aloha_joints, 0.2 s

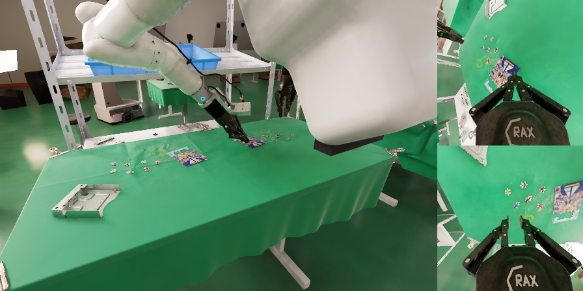R joints 128 -48 -109 57 -76 -79 -78, 418 -368 92, 0 0 -100, 1 100 0, 29. L joints -98 66 93 -78 75 43 9, 347 -114 32, -2 -68 -73, -70 53 -48, 0. Camera -345 385 381, 81 -43 -40, -47 -88 0
[-1.706, 1.154, 1.615, -1.360, 1.312, 0.744, 0.152, 0.00, 2.238, -0.845, -1.897, 0.995, -1.324, -1.376, -1.354, 0.29]

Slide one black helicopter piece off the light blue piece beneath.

[-1.678, 1.183, 1.582, -1.341, 1.345, 0.753, 0.141, 0.00, 2.235, -0.860, -1.898, 0.984, -1.322, -1.377, -1.337, 0.30]
